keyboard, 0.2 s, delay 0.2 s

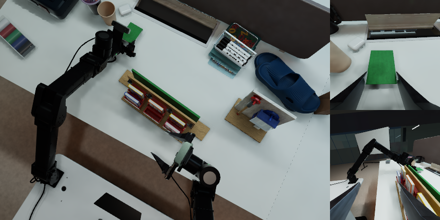R -15 907 73, -84 -7 53, 53 11 84, 82. L -162 1090 535, 44 57 70, 85 0 -53, 63. Camera 1126, 0 98 20, 100 0 0

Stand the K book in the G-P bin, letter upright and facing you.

L> x12
